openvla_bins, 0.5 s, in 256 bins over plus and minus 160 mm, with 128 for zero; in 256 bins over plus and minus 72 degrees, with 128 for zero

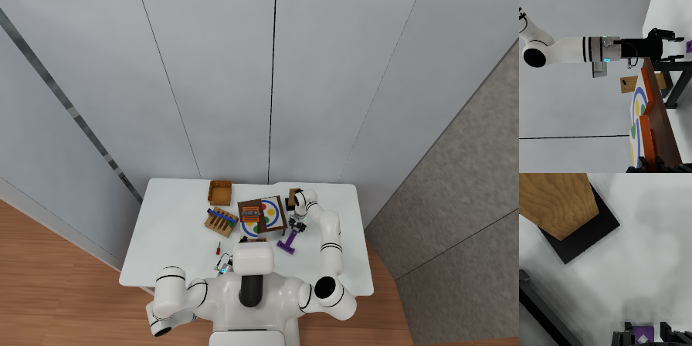R 189 286 1439, 0 56 83, 86 43 -29, 36. L -65 300 1271, 45 -74 49, 1 55 83, 11. Camera 1384, -1 -55 -83

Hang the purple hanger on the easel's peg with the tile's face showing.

128 133 135 128 128 128 141 128 128 128 128 128 128 0
